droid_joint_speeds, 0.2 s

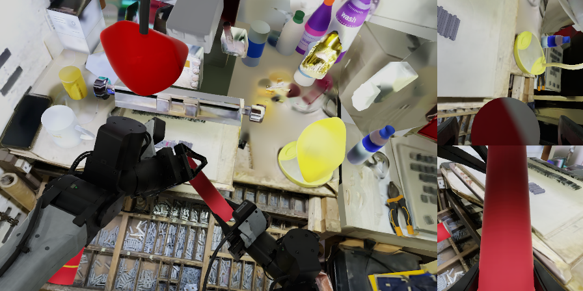R joints 23 94 30 46 -35 -19, 335 12 134, 50 83 -25, 86 -48 14, 35. L joints -6 80 56 -17 29 -50, 378 106 197, 61 -55 -57, 20 -59 78, 75. Camera 143 50 732, 50 2 -87, 26 -96 13

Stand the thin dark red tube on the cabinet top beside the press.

[0.00, 0.00, 0.00, 0.00, 0.00, 0.00, 0.75, 0.00, 0.01, 0.00, 0.02, 0.00, 0.00, 0.24]
